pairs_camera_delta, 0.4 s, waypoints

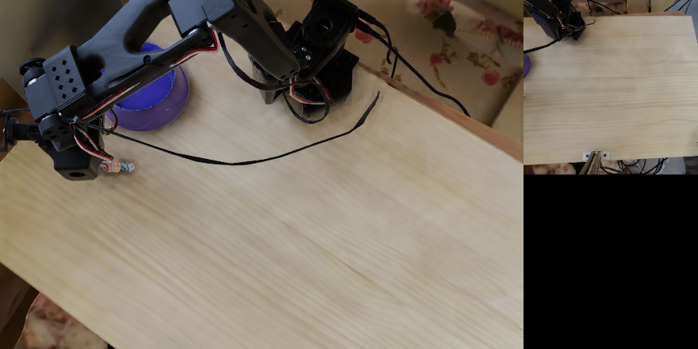R -176 -20 602, -2 28 96, 5 96 -28, 13. Camera 593, 0 -28 -96

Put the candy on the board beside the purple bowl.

position x=+1 y=-3 z=-11 rotation rx=+0.7 ry=+1.5 rz=-0.4 grip=+15
